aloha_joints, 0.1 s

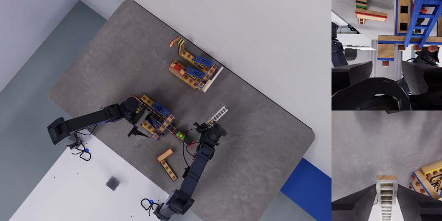R joints 5 113 89 -32 -10 19, 498 -217 109, 51 24 -83, 8 94 33, 31. L joints -29 96 62 -8 56 37, 299 -7 183, -1 -93 -37, 100 -1 -2, 48. Camera 296 -116 1526, 10 9 -99, 61 -79 -1
[-0.498, 1.675, 1.078, -0.140, 0.977, 0.643, 0.55, 0.091, 1.975, 1.549, -0.552, -0.168, 0.334, 0.36]

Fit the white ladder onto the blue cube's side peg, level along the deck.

[-0.494, 1.664, 1.083, -0.137, 1.006, 0.652, 0.55, 0.091, 1.809, 1.330, -0.340, -0.274, 0.469, 0.00]
